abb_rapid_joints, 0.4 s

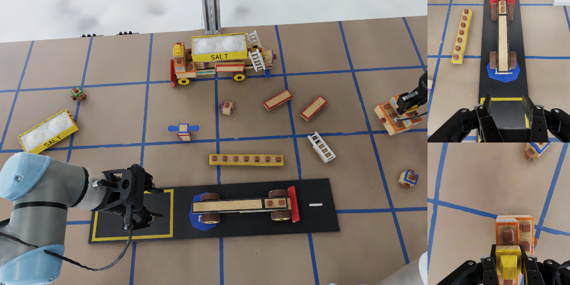R joints 60 -66 99 -124 -89 -225, 588 -559 83, 0 0 -100, -26 96 0, 32. L joints -84 -73 -138 -61 62 95, 330 142 142, 1 -48 -88, -100 -1 0, 54. Camera 197 -27 807, 40 4 -92, -3 -100 -6
T_ROB_R: MoveAbsJ [60.0,-66.4,99.1,-123.7,-89.4,-224.9], vmax, fine, tool0;
T_ROB_R: g_MoveTo 32.2;
T_ROB_L: MoveAbsJ [-84.3,-73.4,-138.0,-60.8,61.8,95.3], vmax, fine, tool0;
T_ROB_L: g_MoveTo 53.8;

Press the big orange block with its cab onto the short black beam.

T_ROB_R: MoveAbsJ [60.0,-68.1,97.9,-121.0,-89.4,-224.9], vmax, fine, tool0;
T_ROB_R: g_MoveTo 0.0;
